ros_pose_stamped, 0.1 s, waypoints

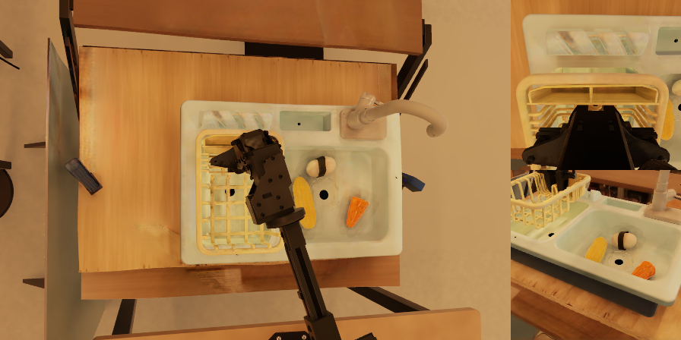R 379 133 129, -1 -2 -100, 3 -100 2, 18. Camera 342 260 796, 4 -22 -97, 2 -98 22
pose: {position: {x: 0.3791, y: 0.1334, z: 0.1294}, orientation: {x: 1.000, y: 0.016, z: -0.005, w: 0.008}}
gripper: {position: 0.0176}

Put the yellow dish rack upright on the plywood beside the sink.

pose: {position: {x: 0.3774, y: 0.1336, z: 0.1350}, orientation: {x: 1.000, y: 0.018, z: 0.008, w: 0.001}}
gripper: {position: 0.0000}
